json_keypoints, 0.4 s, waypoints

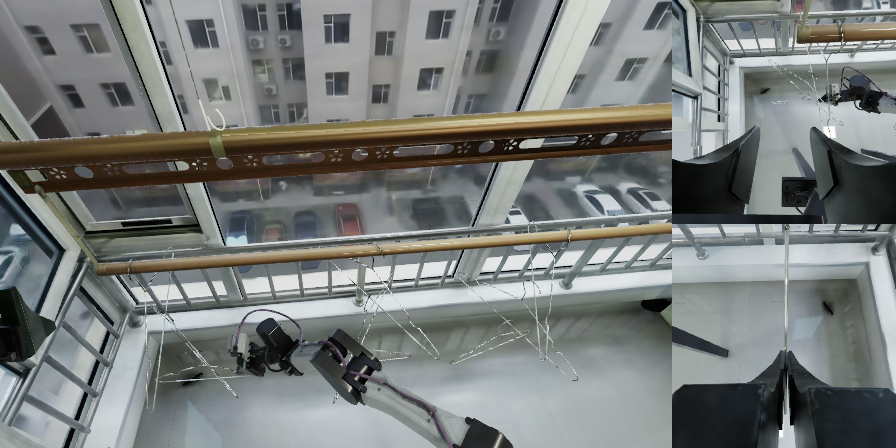R 332 228 -252, -5 91 -41, 100 4 -2, 2. L 176 409 320, 84 0 -54, 0 -100 1, 53. Camera -112 -49 810, 70 -3 -71, -4 -100 -1
{"right": {"points": [337.4, 118.9, -202.9, 320.6, 228.0, -251.4, 342.9, 228.9, -251.8]}, "left": {"points": [75.0, 409.4, 384.5, 176.1, 372.3, 320.2, 176.1, 445.4, 319.5]}}

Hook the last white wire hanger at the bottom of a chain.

{"right": {"points": [336.1, 118.9, -203.8, 294.0, 227.3, -251.2, 367.8, 230.3, -252.2]}, "left": {"points": [76.1, 410.8, 383.0, 176.9, 372.5, 318.6, 177.0, 446.7, 317.3]}}
